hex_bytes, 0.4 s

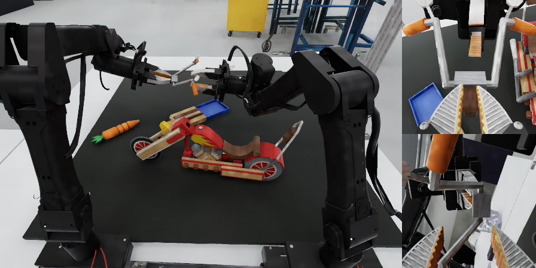R -16 305 598, -99 -11 6, -9 96 25, 39. L -114 301 607, 94 34 8, -1 26 -97, 11. Camera 566, -1 66 76, 100 1 0

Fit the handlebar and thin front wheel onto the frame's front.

8008008038008008009598057FD7FA800800800FFF
